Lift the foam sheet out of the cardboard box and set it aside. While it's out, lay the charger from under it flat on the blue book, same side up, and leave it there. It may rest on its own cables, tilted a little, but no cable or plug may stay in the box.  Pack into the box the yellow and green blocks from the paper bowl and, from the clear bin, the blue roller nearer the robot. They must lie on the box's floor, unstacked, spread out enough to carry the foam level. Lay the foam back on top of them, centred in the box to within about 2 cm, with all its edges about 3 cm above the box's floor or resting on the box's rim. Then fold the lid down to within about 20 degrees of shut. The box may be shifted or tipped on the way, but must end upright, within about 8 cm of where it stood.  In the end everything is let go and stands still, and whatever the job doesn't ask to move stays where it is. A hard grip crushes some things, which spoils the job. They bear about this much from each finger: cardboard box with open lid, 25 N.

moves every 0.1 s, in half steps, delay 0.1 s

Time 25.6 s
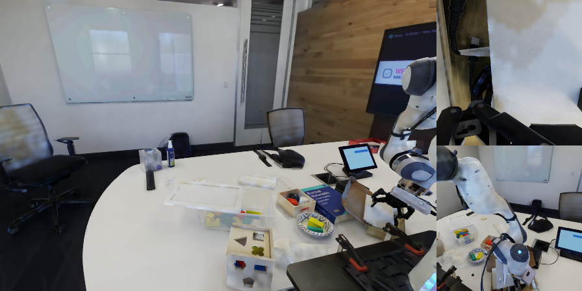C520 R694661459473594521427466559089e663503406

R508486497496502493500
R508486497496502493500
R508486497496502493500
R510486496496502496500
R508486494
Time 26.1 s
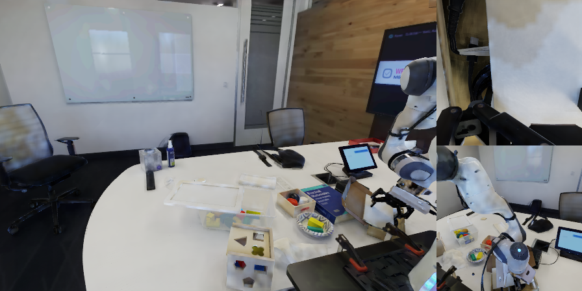C520 R694661459475595519426468560089e662503407

R508486494
R508488494
R507488496
R506490494
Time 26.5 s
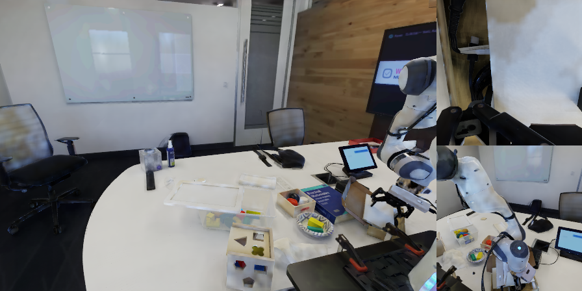C520 R695660459476595519427469561089e661502407

R504492496
R500494497
hold
hold
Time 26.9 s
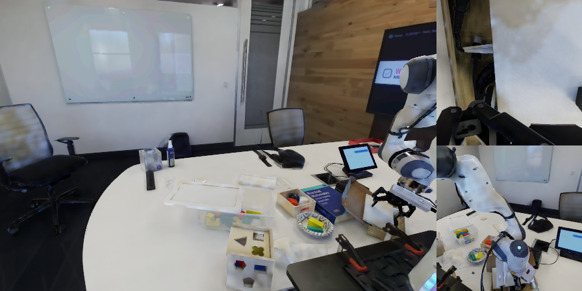C520 R696659458476595519427470561089e661501406

hold
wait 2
R500500506510498513500
R502498510521496524500
R500496511531496536500
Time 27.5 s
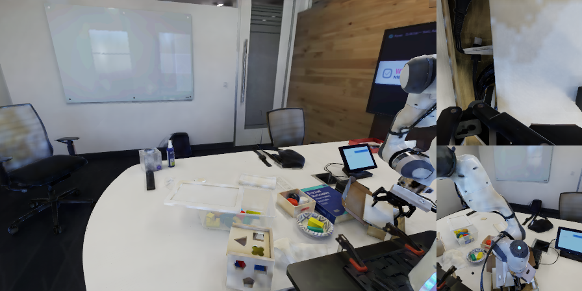C520 R695659458474595519427468560089e663501406

R504492518539500543500
R504488527543502545500
R499490533544502543500
R497500534533502529500
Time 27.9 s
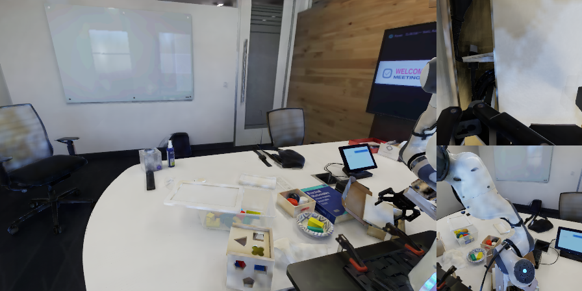C520 R694656457453582533437442552089e674502400

R497510534523502517500
R495516534514500508500
R493516535510500504500
R496514533509500503500
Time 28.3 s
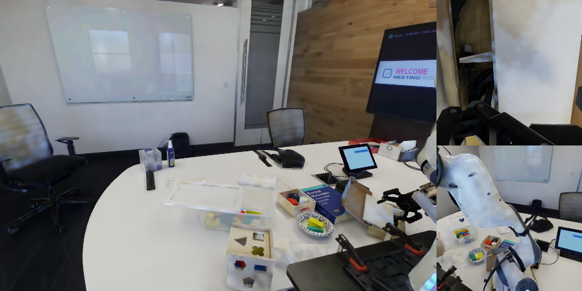C520 R694655457448576538441435549089e680504397

R500514528507502501500
R503514520507502501500
R503512511
R503508506
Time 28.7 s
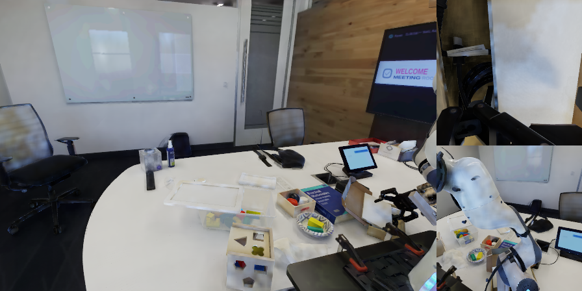C520 R694657460447575541442433547089e680505398

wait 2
R501504499
R500504497
R500504497
R500504497
R500504497
R500504497
R500504497
R500504497
R501494496501500504500
R501484496506500508500
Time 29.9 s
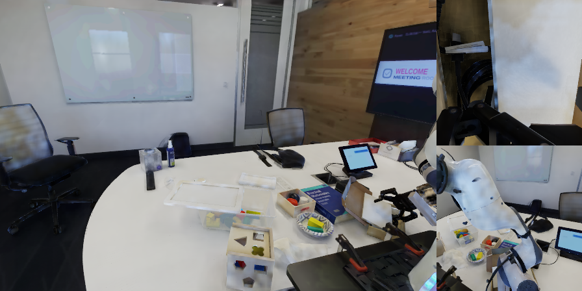C520 R694657461447574542443433546089e681506398

R503470494511500514500
R507458493513500518500
R514446489517500522500
R518438484519500524500
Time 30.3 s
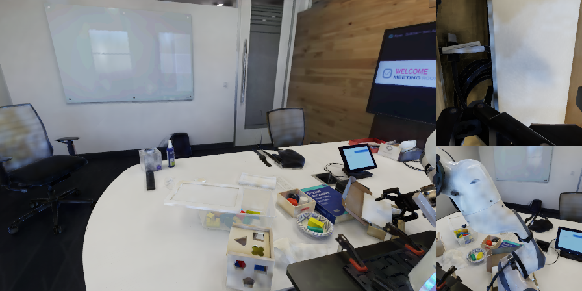C520 R694653461441566547449425542089e684507395

R520436480519498524494
R520436474517498522494
R514442477511496520483
R510446479509496517487
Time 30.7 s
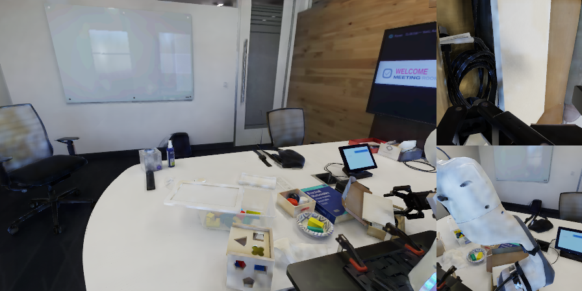C520 R698646459436555554458416534081e689507391

R501454484506494514476
R496458487504494510486
R490464490501494507472
R487468490499494504483
